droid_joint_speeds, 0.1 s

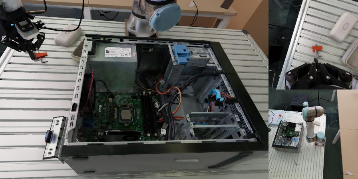R joints 17 -76 120 -134 -90 -89, 265 -426 49, 0 0 -100, -28 96 0, 3. Camera 735 -123 484, -59 11 -80, 5 99 10

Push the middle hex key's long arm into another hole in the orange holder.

[0.09, 0.16, 0.05, -0.20, 0.00, 0.10, 1.00]
